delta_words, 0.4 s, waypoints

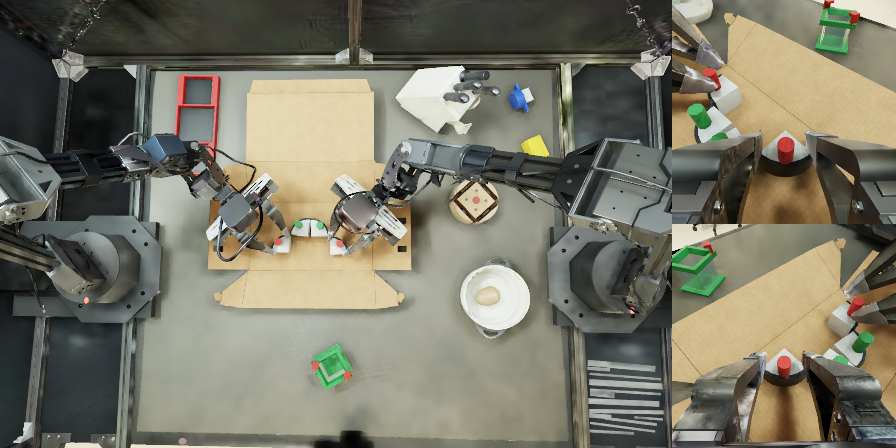R -18 808 47, -58 53 -62, -73 0 68, 32. L -132 809 51, 59 52 -61, -71 -1 -70, 32. Camera 860, -3 99 10, 100 3 0

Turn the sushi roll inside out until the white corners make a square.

R right 4 up 7 cw 13 open 1 L up 5 away 1 ccw 12 tipright 1 open 1
